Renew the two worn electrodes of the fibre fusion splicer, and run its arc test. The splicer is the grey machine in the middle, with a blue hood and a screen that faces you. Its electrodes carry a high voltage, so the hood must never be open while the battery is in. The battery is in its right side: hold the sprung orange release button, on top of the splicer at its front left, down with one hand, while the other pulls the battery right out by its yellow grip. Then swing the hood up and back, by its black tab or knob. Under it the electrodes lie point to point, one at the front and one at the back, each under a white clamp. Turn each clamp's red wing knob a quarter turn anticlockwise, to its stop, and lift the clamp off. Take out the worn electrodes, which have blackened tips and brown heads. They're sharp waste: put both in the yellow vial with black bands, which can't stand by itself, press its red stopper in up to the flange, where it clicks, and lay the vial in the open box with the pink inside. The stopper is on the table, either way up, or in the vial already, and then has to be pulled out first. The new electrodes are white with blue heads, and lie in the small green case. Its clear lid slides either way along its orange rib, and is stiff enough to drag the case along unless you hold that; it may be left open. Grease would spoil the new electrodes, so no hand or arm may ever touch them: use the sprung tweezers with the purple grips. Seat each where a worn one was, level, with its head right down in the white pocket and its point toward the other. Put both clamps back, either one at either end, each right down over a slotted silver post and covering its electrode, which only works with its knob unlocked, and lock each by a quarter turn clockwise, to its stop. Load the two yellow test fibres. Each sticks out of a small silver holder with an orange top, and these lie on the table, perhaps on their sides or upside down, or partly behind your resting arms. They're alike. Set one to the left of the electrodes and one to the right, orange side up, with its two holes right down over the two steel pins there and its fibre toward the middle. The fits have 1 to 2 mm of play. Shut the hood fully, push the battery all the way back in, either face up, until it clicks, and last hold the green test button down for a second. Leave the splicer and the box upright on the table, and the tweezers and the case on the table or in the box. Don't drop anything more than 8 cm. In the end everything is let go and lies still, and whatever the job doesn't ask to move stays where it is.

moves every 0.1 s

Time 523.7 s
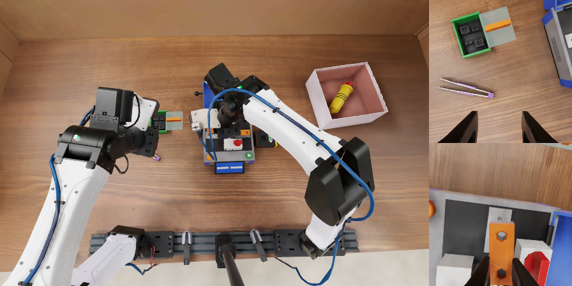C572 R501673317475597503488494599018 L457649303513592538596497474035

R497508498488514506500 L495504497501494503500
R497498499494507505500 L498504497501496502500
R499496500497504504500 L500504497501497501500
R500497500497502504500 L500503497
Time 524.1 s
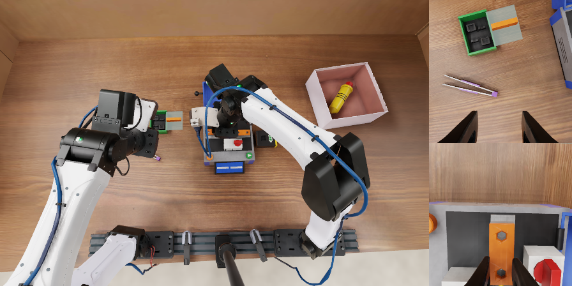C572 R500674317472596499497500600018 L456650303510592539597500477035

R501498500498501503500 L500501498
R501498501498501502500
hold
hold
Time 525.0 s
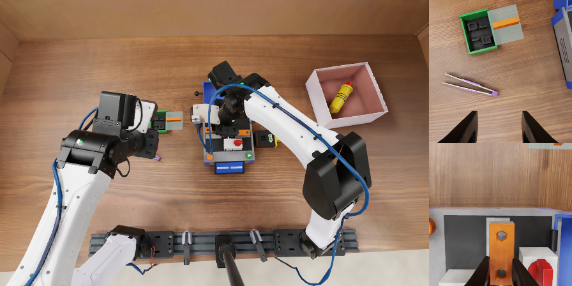C572 R499674318466594500499500600018 L456650302509592539598500478035

R502511497498500512500
R503507491497499513500
R500500491499498510500
R500497490500497506500
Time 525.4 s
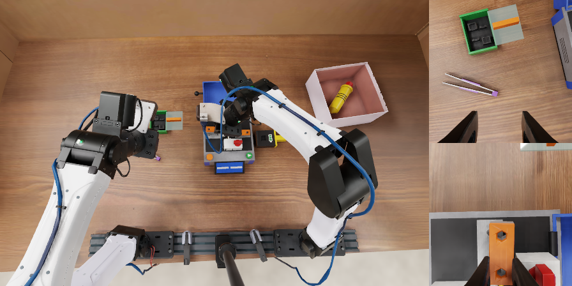C572 R500677319456590499501502600018 L456650302509592539598500478035

R500497490500497503500
R500497490500497502500
R500497490500497502500
R500497490501497502500
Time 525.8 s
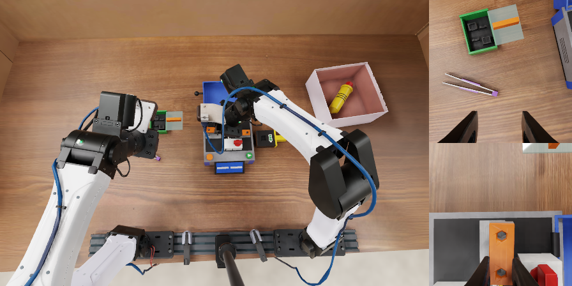C572 R500677318455589498500503600018 L456650302509592539598500478035

R500497492
R500497497
R499496501
R499497501
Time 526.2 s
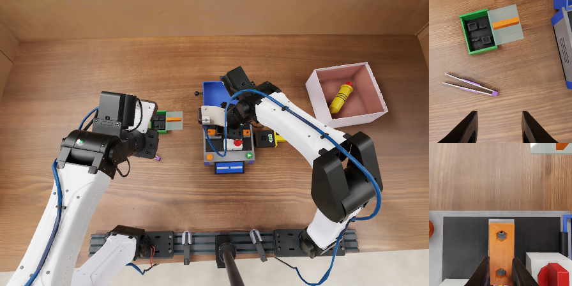C572 R500676317454589497499502600018 L456650302509592539598500478035

hold
hold
hold
hold
R500503500
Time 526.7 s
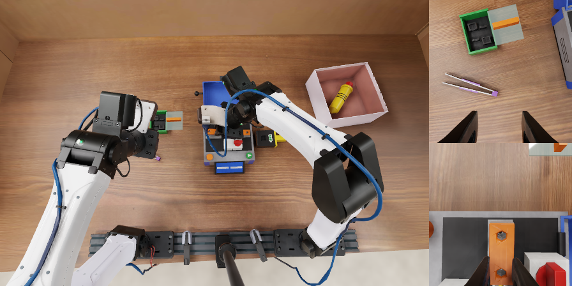C572 R500676317454589498499501600018 L456650302509592539598500478035

R500506500
R500508499
R500509498
R500510499
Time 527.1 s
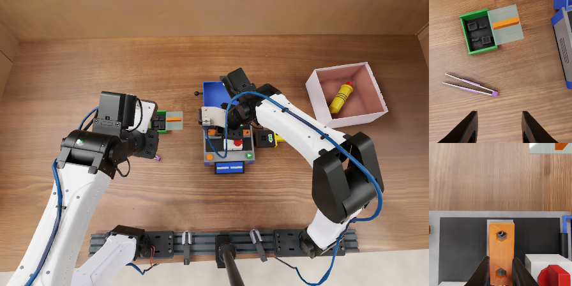C572 R500678317453588499499501600018 L456650302509592539598500478035

R500511499
R499509500
R499507500
R499506500
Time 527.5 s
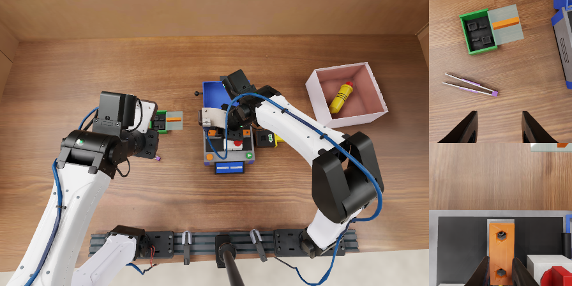C572 R500679317453588499499501600018 L456650302509592539598500478035

R499506500
R499506500
R499506500
R499506500
R499506500
R499506500
R499506500
R499506500
R499504500
R499504500
R499505500
R499505500500500498500
R499506500
R499507500
R499507500
R499507499
R499507499
R499507500
R499507500
R499507500
R499507500
R499507500
R498508499500500501500
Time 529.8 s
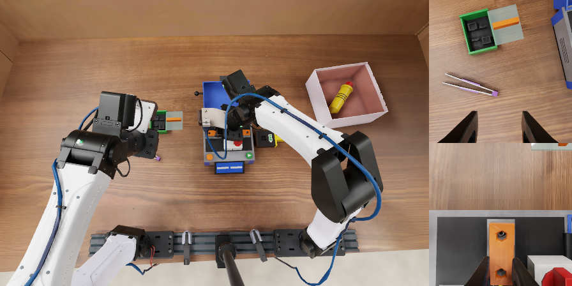C572 R500679317454589499499501600018 L456650302509592539598500478035

R497509499500500504500
R498509498500500504500
R499509497
R501509496
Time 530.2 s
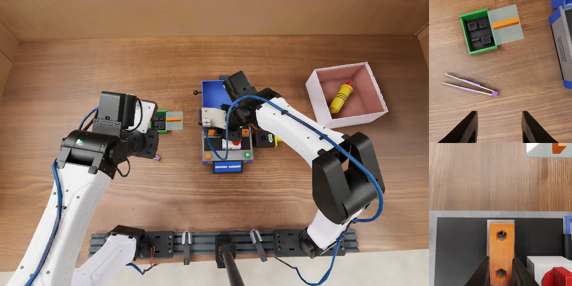C572 R499679318450587501499499600018 L456650302509592539598500478035

R502509496
R502509496
R502509496
R502509496
R502509496
R500507498
R499504499497501502500
R499504500497501502500
R500500500500500500500
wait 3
R499501500499500501500
R499502500498501502500
R499502499498501502500
R499502499498501502500
R499502499
R499502499
R499502499
R499502499
R499502499
R499502499
R499503499
R499504499
R499505499
R499507499
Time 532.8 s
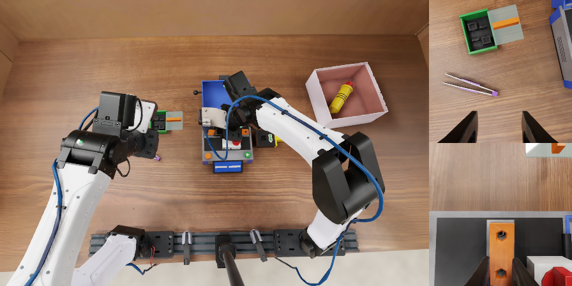C572 R499679318450587501500499600018 L456650302509592539598500478035

R500500500500500500500
hold
R500499500
R501499499
hold
R498487504503500502500
R496476508506500503500
R496474508505500503500
R496471508505500503500
R496465508506500503500
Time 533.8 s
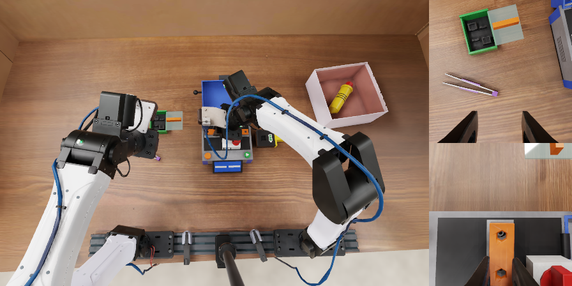C572 R499678318450587501500499600018 L456650302509592539598500478035

R496460507506500504500
R499473503503500502500
R501486498500500501500
R502490497
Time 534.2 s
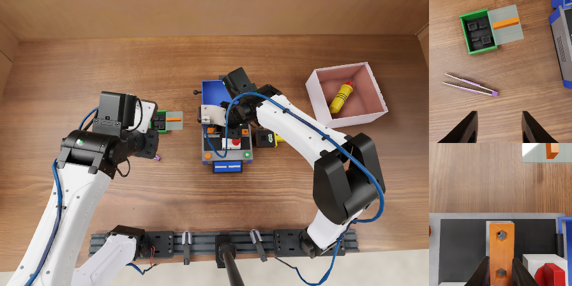C572 R499676318450587501500499600018 L456650302509592539598500478035

R501489498
R501489498
R501489498
R501489498
R501489498
R501489500
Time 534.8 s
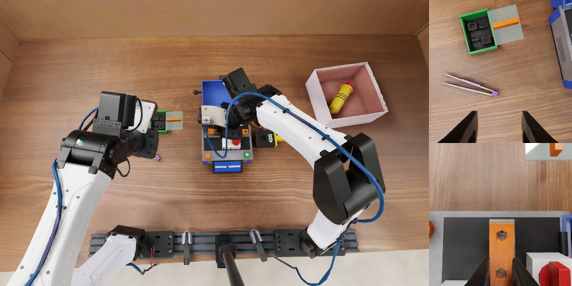C572 R499676317451587500500501600018 L456650302509592539598500478035

R500488501
R499489502
R499490503
R499494502
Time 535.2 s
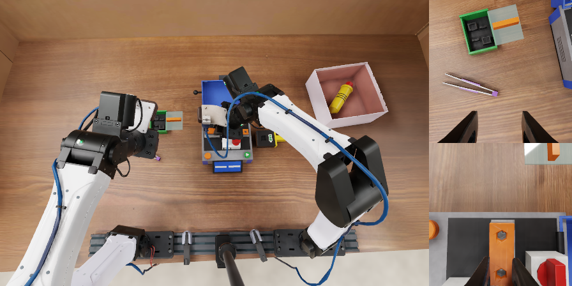C572 R499674317450587500500500600018 L456650302509592539598500478035

R500497502
R500498502
R500498502
R500499502
